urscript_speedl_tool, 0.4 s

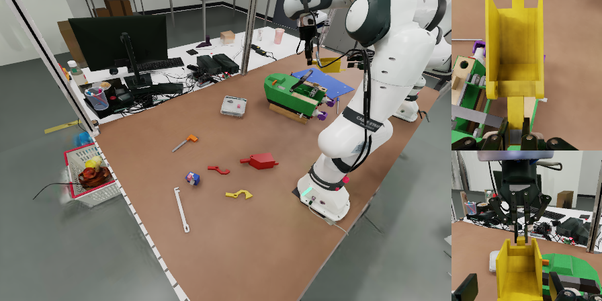R 616 365 943, -90 26 36, 37 0 93, 76. L 461 403 1010, 39 91 -15, -37 1 -93, 16. Camera 752, 5 74 67, 100 -7 0

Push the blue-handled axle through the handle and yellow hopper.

speedl(in_tool([-0.033, 0.098, 0.032, 0.04, -0.48, -0.23]), a=5) # right
rq_move(158) # right
speedl(in_tool([0.009, -0.040, -0.100, 0.02, -0.03, 0.02]), a=5) # left
rq_move(255) # left
